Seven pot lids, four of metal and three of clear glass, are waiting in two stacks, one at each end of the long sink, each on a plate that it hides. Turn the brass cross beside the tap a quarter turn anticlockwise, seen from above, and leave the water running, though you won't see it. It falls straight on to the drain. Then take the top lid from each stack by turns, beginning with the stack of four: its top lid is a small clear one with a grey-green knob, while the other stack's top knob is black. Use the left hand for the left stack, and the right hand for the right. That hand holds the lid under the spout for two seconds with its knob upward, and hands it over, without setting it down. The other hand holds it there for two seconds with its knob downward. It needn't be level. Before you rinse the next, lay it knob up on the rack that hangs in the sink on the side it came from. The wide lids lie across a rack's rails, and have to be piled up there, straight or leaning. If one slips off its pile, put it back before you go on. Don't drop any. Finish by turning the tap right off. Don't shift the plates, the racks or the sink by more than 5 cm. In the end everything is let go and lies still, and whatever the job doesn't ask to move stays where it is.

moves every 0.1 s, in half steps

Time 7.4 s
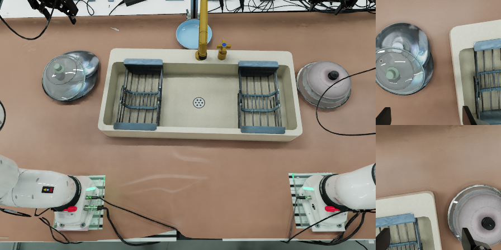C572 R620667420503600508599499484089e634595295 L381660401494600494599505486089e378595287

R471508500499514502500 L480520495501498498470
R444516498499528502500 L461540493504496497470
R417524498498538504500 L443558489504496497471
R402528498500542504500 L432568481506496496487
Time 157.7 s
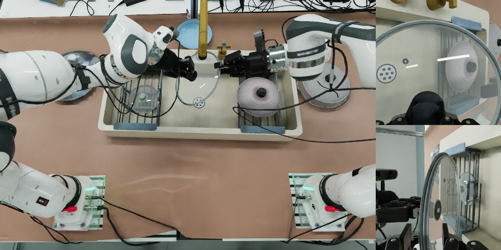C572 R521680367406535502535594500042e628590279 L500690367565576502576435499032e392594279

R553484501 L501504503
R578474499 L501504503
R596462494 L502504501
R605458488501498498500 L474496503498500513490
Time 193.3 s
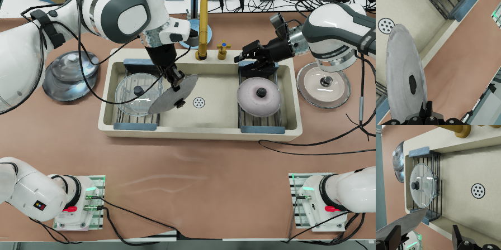C572 R540672366424565501565576500067e634588263 L486661336525592469563460433003e389592270

L438494510471464462497
L447496515472464460497
L459500521475462459497
L469504528478460458497
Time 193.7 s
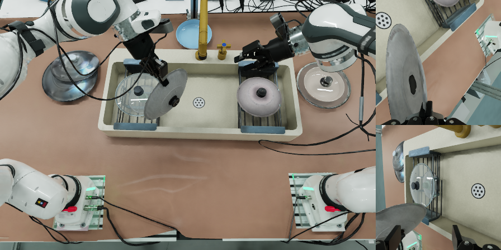C572 R540672366424565501565576500067e634588263 L477661341544581462566442453003e384591268

L482508534481458456497
L491510538484458455497
L503514541486458456497
L513516544487458456497
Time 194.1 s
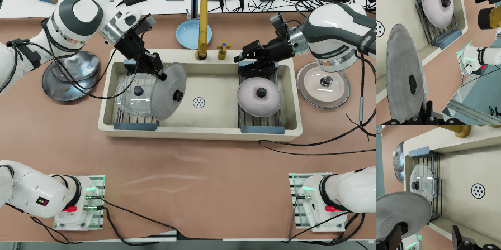C572 R540672366424565501565576500067e634588263 L476664348565567465562426473003e382590268

L528520549490456455497
L539526554493456455497
L550532557494458457497
L558538560495460460497
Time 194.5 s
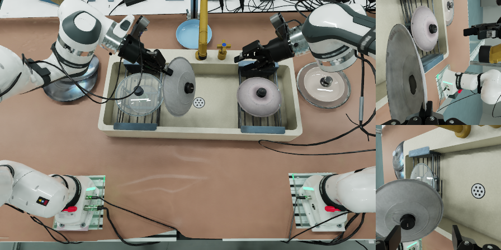C572 R540672366424565501565576500067e634588263 L482668356583551477550414489003e382591269

L562536556497464465497
L563532550498470471497
L556526540500476476497
L536514528501482483497
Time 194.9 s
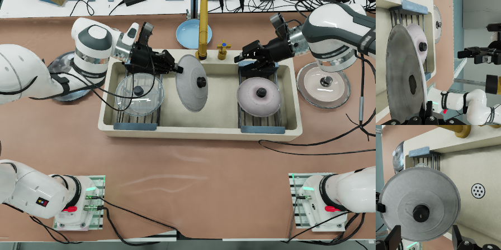C572 R540672366424565501565576500067e634588263 L491674362591540487540408498003e386592275

L527508526502484486497
L523500526504484486497
L525498527504484486497
L524500525505486489497
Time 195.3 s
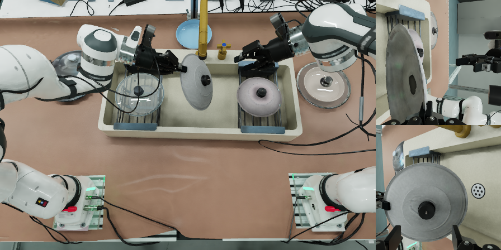C572 R540672366424565501565576500067e634588263 L494675364593536491536407500003e387593277

L523504522505488489497
L520504523505488489497
L521502525503488488497
L521502525502488490497
